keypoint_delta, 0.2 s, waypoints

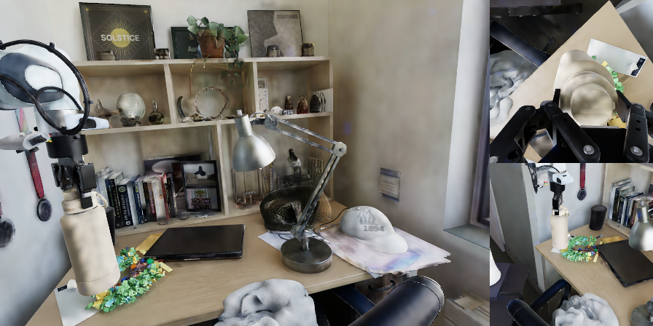R -408 171 535, -1 100 -2, -86 0 51, 69. Camera 489, -1 19 98, 100 7 0

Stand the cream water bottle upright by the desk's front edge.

R540500518464501522536499486
